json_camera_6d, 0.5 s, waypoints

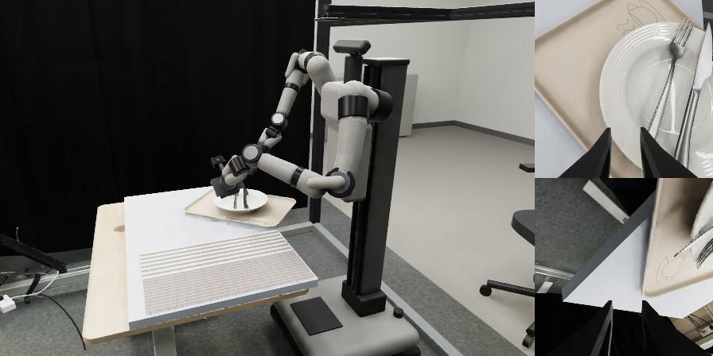R -75 -25 1647, -47 87 16, -35 -2 -94, 24. L -152 59 1384, -19 46 87, 89 -30 35, 23. Camera 627, 0 -94 -34
{"right": {"position": [-0.075, -0.025, 1.647], "rotation": [0.808, 0.500, -0.311, -0.351, -0.015, -0.936], "gripper": 0.024}, "left": {"position": [-0.152, 0.059, 1.384], "rotation": [-0.420, -0.838, 0.349, 0.887, -0.297, 0.353], "gripper": 0.023}}

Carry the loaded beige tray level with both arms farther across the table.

{"right": {"position": [-0.057, 0.013, 1.613], "rotation": [0.825, 0.492, -0.278, -0.354, 0.068, -0.933], "gripper": 0.023}, "left": {"position": [-0.155, 0.093, 1.350], "rotation": [-0.633, -0.773, -0.045, 0.545, -0.486, 0.683], "gripper": 0.024}}
